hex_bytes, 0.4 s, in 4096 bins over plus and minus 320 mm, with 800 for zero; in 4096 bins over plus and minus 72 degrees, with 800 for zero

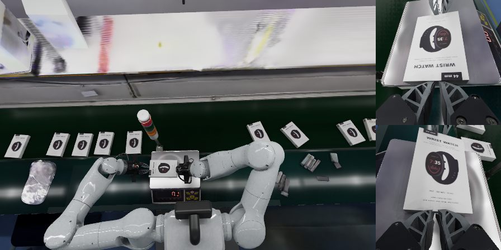R -73 1141 232, -58 80 16, 0 -20 98, 7. L -252 1139 235, 63 77 10, 1 11 -99, 6. Camera 1267, -1 91 41, 100 2 0

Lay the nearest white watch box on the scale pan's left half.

7C68057D0800800800E997C88027D6800800800EC3
